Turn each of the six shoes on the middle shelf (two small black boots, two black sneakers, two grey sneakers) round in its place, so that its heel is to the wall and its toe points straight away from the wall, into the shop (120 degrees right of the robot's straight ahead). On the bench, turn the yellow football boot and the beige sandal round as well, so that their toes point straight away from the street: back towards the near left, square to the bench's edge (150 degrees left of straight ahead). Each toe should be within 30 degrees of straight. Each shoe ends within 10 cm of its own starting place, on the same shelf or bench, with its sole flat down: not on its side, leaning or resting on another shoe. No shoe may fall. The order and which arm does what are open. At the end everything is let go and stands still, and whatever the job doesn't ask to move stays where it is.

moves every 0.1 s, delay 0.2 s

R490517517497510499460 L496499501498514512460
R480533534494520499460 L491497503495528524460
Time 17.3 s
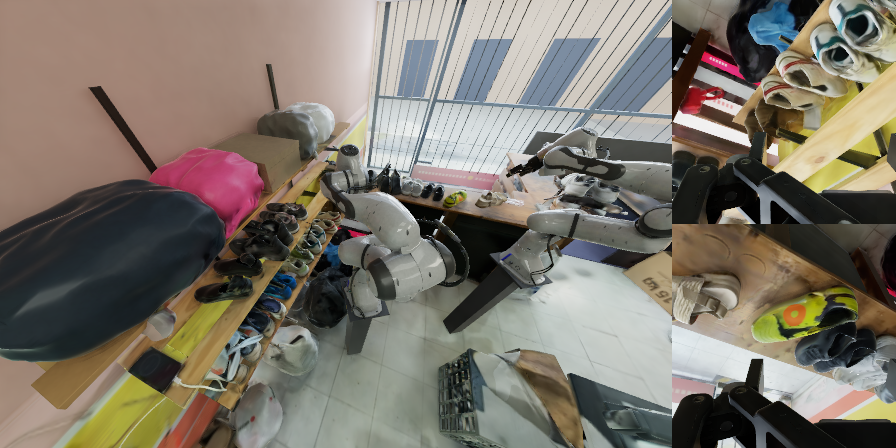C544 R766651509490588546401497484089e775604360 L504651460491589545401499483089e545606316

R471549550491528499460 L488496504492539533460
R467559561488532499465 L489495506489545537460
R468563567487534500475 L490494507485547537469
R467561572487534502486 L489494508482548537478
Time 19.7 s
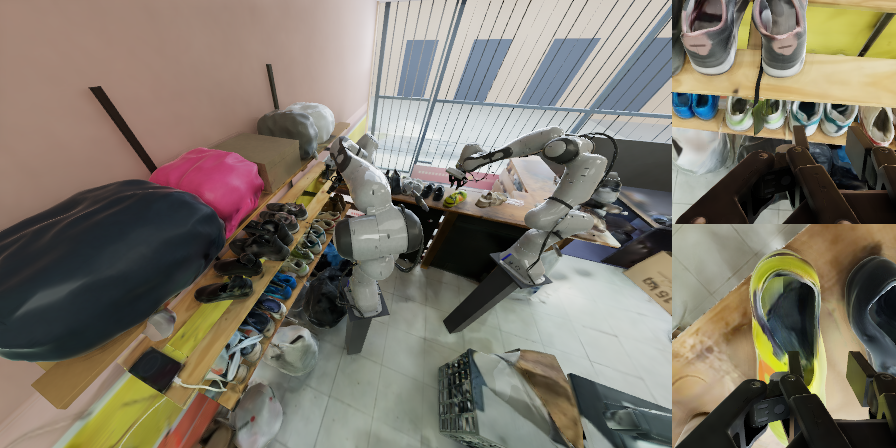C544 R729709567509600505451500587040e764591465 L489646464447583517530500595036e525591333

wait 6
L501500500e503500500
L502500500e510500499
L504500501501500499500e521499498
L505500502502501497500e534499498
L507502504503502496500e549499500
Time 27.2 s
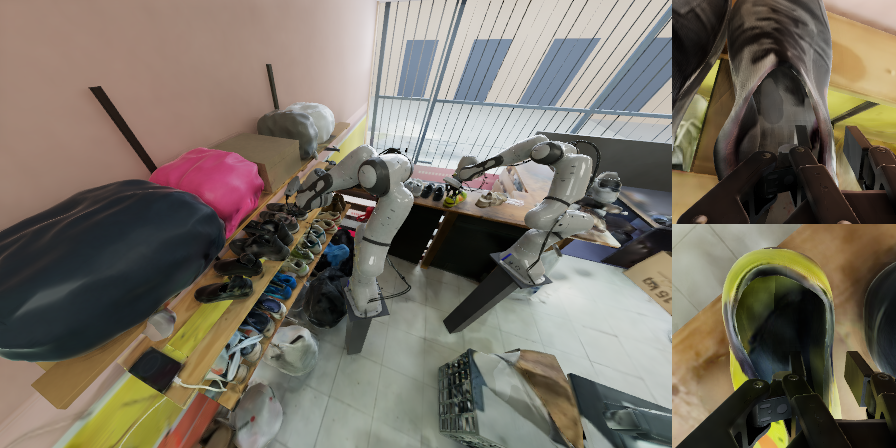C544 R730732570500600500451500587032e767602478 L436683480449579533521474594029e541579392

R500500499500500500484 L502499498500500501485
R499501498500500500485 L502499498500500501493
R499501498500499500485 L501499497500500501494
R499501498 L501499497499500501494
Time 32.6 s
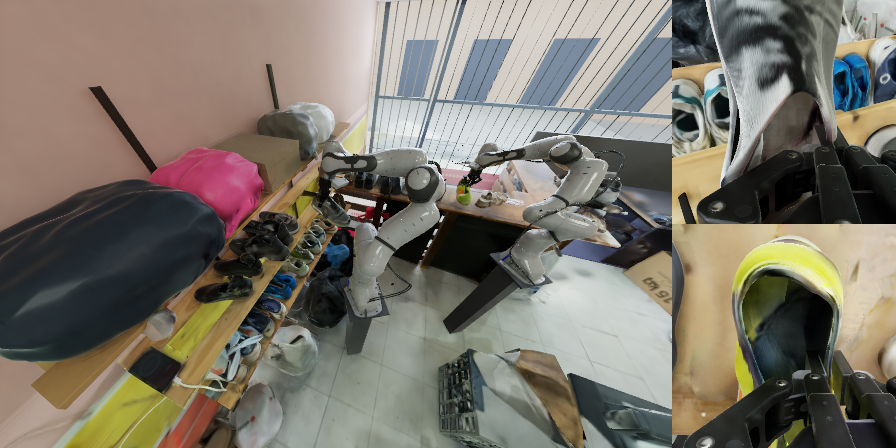C544 R768719584500600497595499469013e792607477 L475672462475594479459470414005e580595396

R511518518504501499490e506517510 L440493540517501520495
R512507517504501499490e506512507 L441493542517503517495
R511502516503502499490 L443492545518504516495
R509500515503503500490 L447492547518505517495
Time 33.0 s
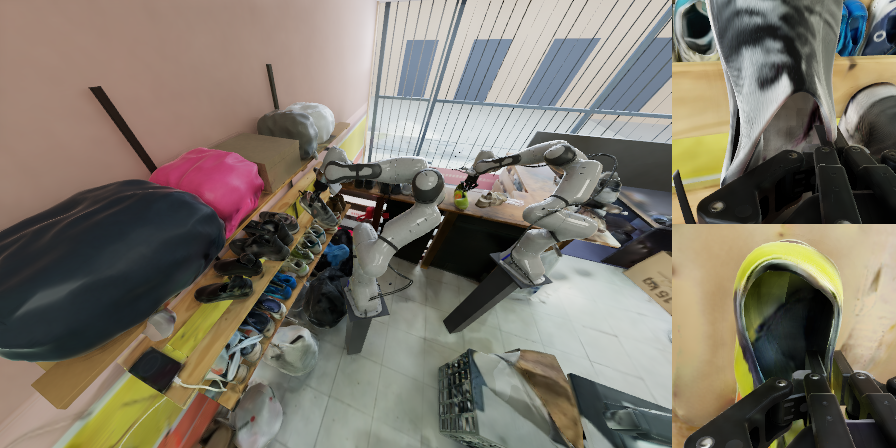C544 R768730584499600497596500471013e793612481 L459673465452587486476472407005e587604403

R509499515503503500490 L450492548519506517495
R509499515503503500490 L449491549519506518495
R509499515503503500490 L448489550520506518494
R509499515502503500490 L446488547519504517493
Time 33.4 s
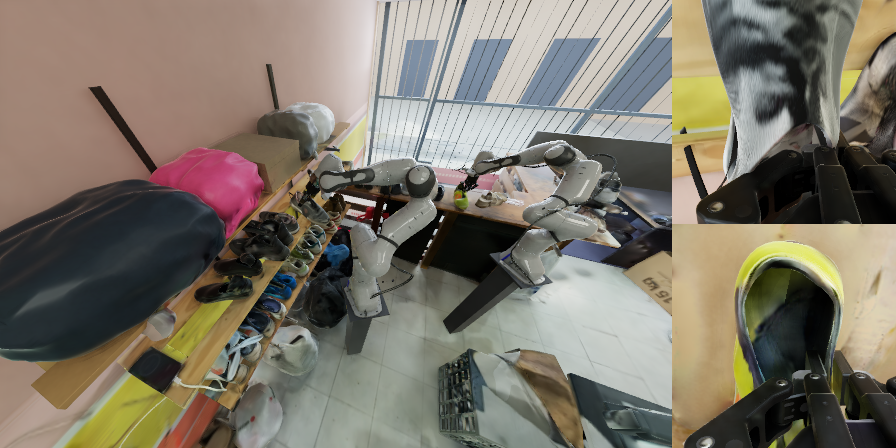C544 R768730584500600498596499472013e793613481 L445675470440580494479477405007e583605412

R508499513502503500490 L447489544518503515491
R506499509 L456492536515502511489
R502498505 L463496529512501508488
R500498501 L472499523510501506487
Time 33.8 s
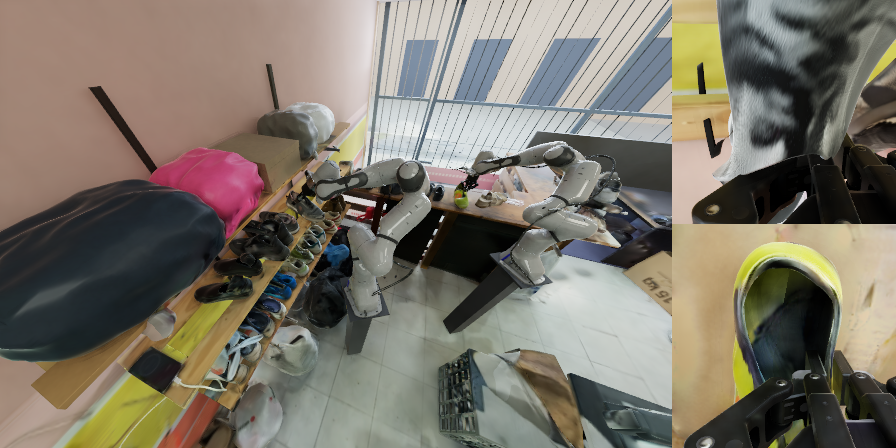C544 R770731587500600499595500470013e794614482 L434677477430571505478485404013e577605419

R498498499 L478502520508501504486
R498498498 L482498517507501504485
R498498498 L483495515506501504484
R498498498 L485493514506501505490
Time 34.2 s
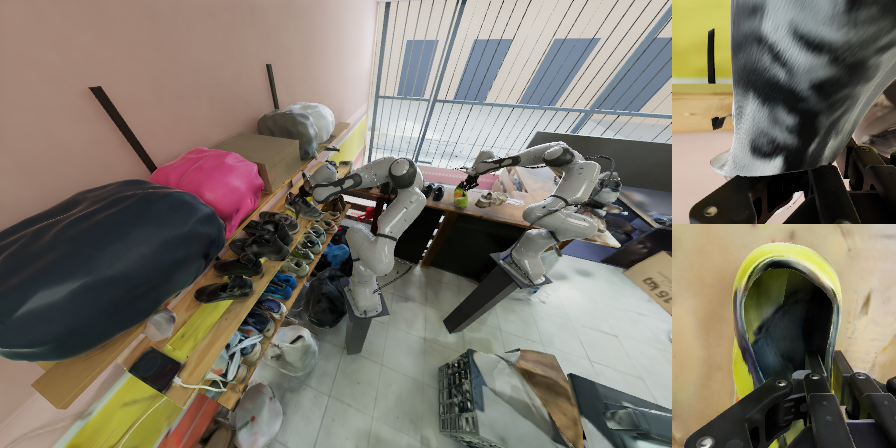C544 R771731588500600500595500469013e795615482 L430680480429570508479489403016e572603423

R498498498 L485492513505501505490
R499498498 L486491513505501505490
R499498497 L486491513505501505490
R500498497 L486491513505501505490
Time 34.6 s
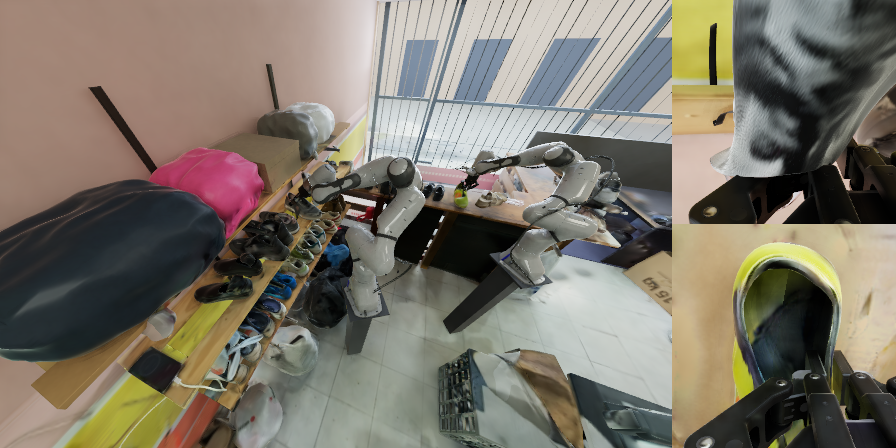C544 R770731589500600500595500469013e795615482 L429681481430571508479489403016e571603423

R500498497 L486491513505501505490
R500498497 L486491512505501505490
R501498497 L486491512505501505490
R501499497 L486491512505501505490
R501499497 L486491512505501505490
R502499497 L486490512505501505490
R500500500 L500500500500500500490
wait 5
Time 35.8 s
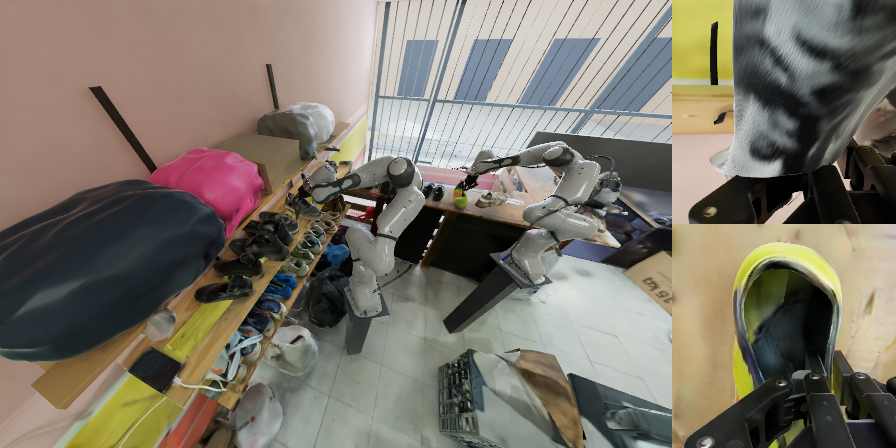C544 R770730589500600500595500470013e794615482 L429681480430571507480490403017e570603423

R501501500500500500527 L500500502500501501520
R501501500500500500527 L500500502500501501520
R501501500500500500527 L500500502500501501520
R500501500500500500517 L501500502500501501518
R500501500500500500507 L503496510501502501509
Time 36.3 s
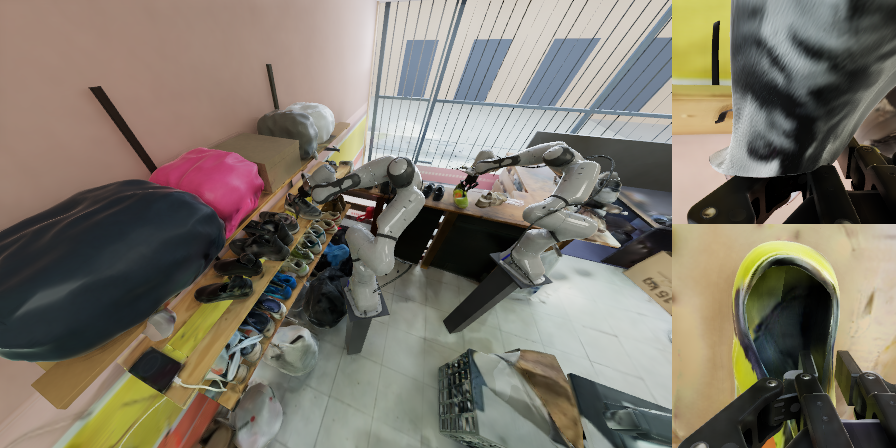C544 R770730589500600500595500470028e794615482 L429681479430571507480489403023e570603423

L505495516502503500500
L505495516502503500500
L505496514502503500500
L503496511503502499500
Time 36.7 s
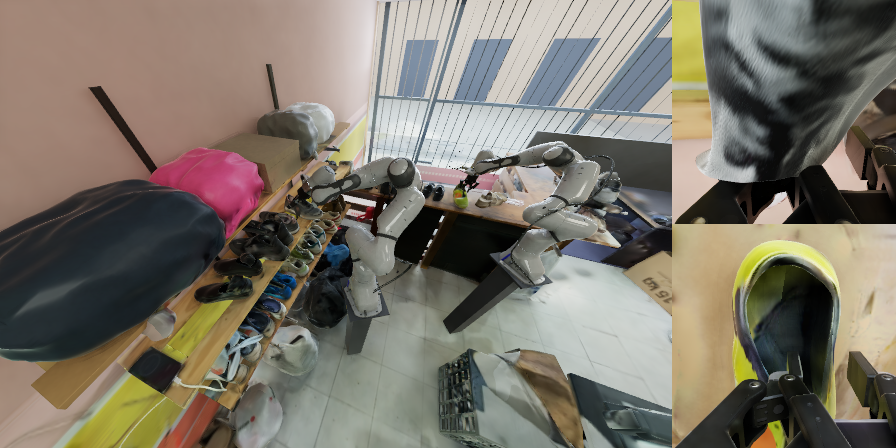C544 R770730589500600500595500470041e794615482 L428682477429570505481487403036e571604424

L501496508
L499496505
L498497503
R500489500 L507488500
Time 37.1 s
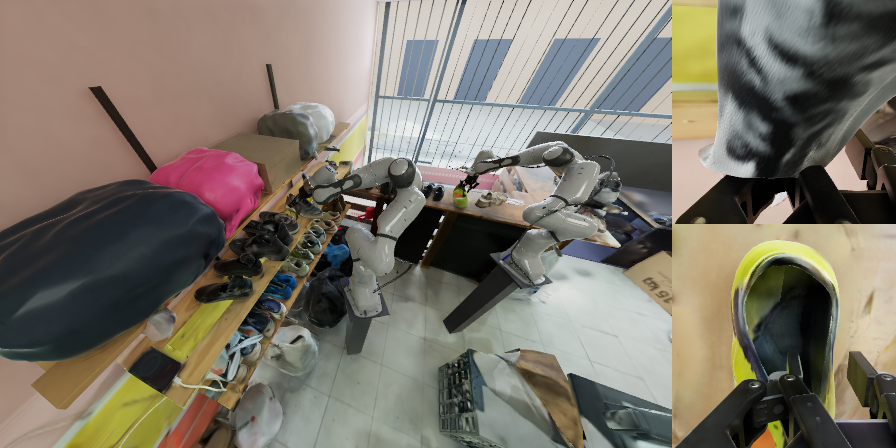C544 R770730588500600500595500469041e794615482 L430681480429570507479488403036e572604424

R500477500 L517479498
R501459499500503500500 L534467494
R502445497499505500500 L548461489
R510449493499526501500 L563465476500498498500
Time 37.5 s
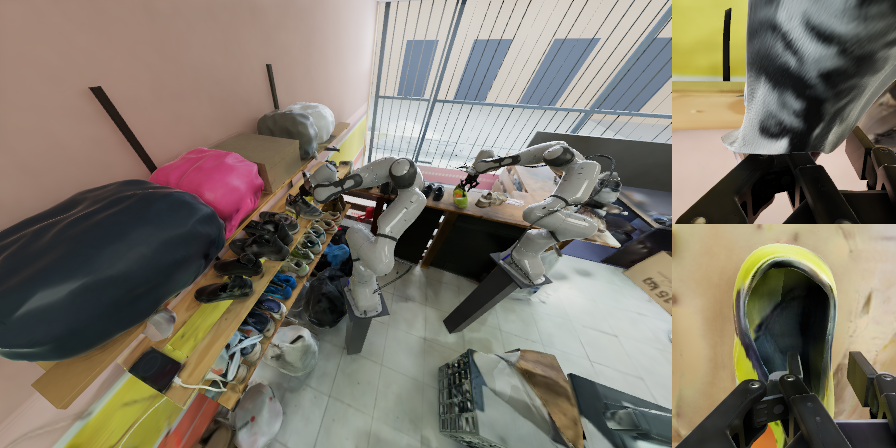C544 R770728589500600501595500468041e793613482 L432678482430570509478490403036e574604421

R519460488498546501500 L571471465501497497500
R526476484498560502500 L576480451500497493500
R530489481498567502500 L576486440500498490500
R531497479498569501500 L560491424495504490500
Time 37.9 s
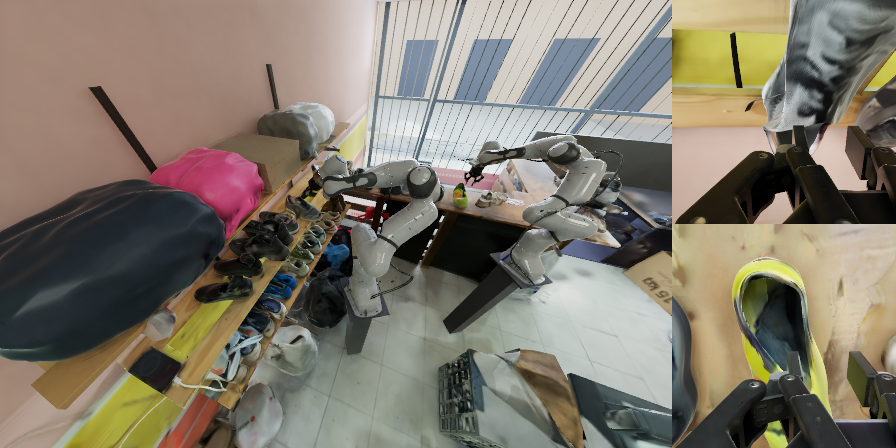C544 R772713589499600500582501443041e791606477 L450669480435575512475493403036e587606406

R530499479498571501500 L545494412491511491500
R528499481500571501500 L526498401486518493500
R527499483501571501500 L513501395483523496500
R527500484501571500500 L504503394481527498500
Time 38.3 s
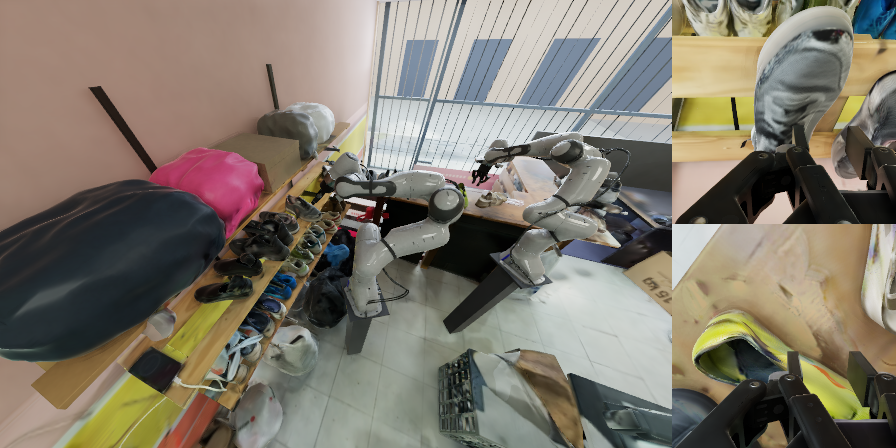C544 R782711584497600498525499403041e790602473 L468665463445582513466493406036e599612383

R527501483501571500500e485482485 L500505395481529500500
R526502483502572500500e484483485 L497506396481531501500
R525502483502572500500 L496506398481532502500
R525502482502571499500 L495507399481533503500
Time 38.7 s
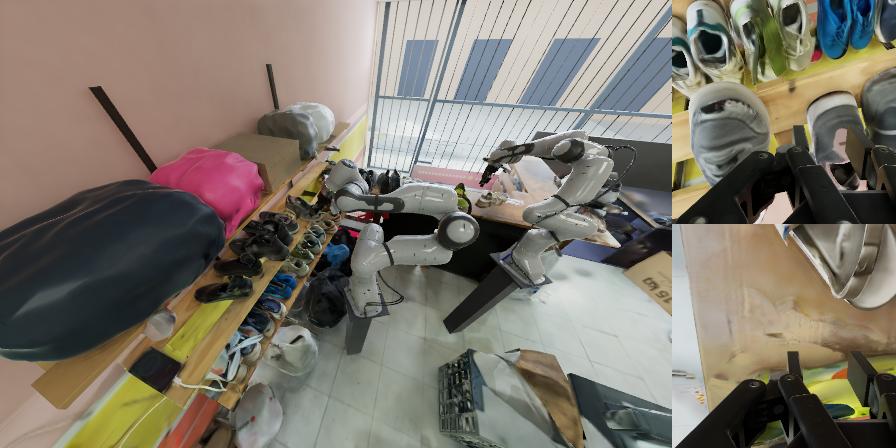C544 R791710580495600501453498412041e788598469 L469665435452587514441479422036e603619367

R525503482502571499500 L492506397481533504500e522585653
R525503482502571499500 L487504390479536506500e504561672
R525504482503571499500 L483503380476542508500e486524654
R525505482503571499500 L482503379471554509500e473484609
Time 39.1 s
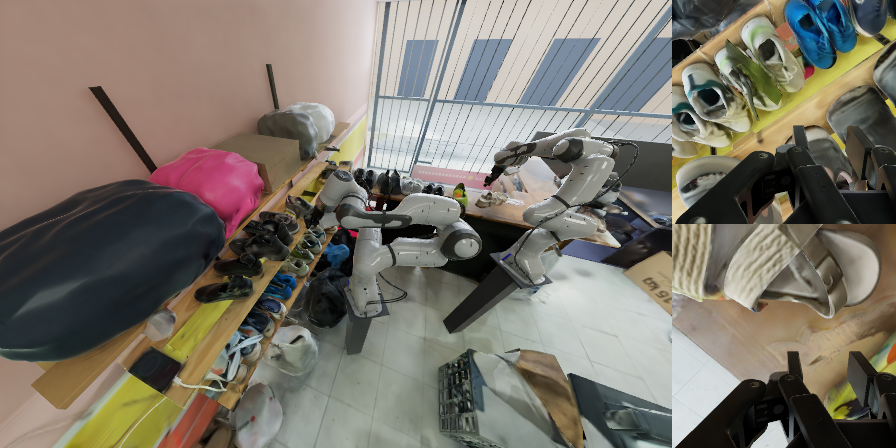C544 R799709576497600505405499468041e785594466 L468666413457589517421471446036e609631373

R524505481502571499500 L484504381468566509500e466450560
R524506481502571499500 L487502406466577510500e473439510
R524506482502571499500 L489503427462586511500e481434472
R524506482502571498500 L489500469459590513500e496450438
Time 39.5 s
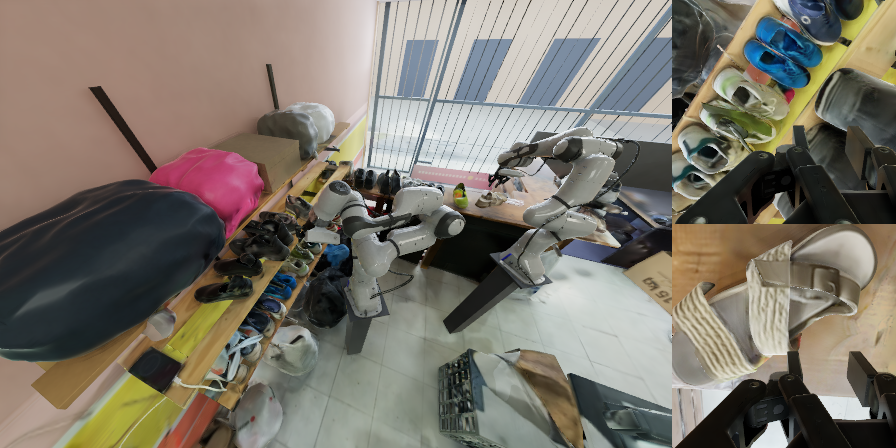C544 R808709572503600507408500540041e782592463 L462664389453588513412456481036e607636401

R524507482501571498500 L489497507458592515500e504464409
R516507486500549498500 L492494546461586517500e508480390
R508508490499528498500 L495491576466575517500e504489378
R501508492498511499500 L499490592473561516500
